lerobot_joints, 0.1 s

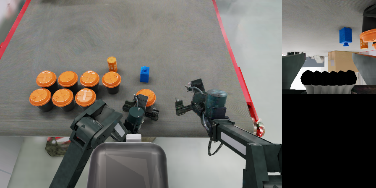R joints 0 90 40 21 -17 -10, 427 -194 155, 80 32 -51, -37 93 0, 87. L joints -39 140 60 58 -17 -4, 466 -25 27, 88 -30 -36, 32 95 0, 87. Camera -17 -1 842, 55 0 -84, 2 -100 2
{"right_j1.pos": 0.0, "right_j2.pos": 90.2, "right_j3.pos": 40.3, "right_j4.pos": 20.9, "right_j5.pos": -17.4, "right_j6.pos": -10.1, "right_grip.pos": 99, "left_j1.pos": -38.9, "left_j2.pos": 139.6, "left_j3.pos": 60.2, "left_j4.pos": 58.5, "left_j5.pos": -16.8, "left_j6.pos": -3.9, "left_grip.pos": 99}

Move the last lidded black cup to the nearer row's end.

{"right_j1.pos": 0.0, "right_j2.pos": 90.2, "right_j3.pos": 40.3, "right_j4.pos": 20.9, "right_j5.pos": -17.4, "right_j6.pos": -10.1, "right_grip.pos": 100, "left_j1.pos": -38.8, "left_j2.pos": 139.6, "left_j3.pos": 60.1, "left_j4.pos": 58.8, "left_j5.pos": -16.7, "left_j6.pos": -3.8, "left_grip.pos": 96}
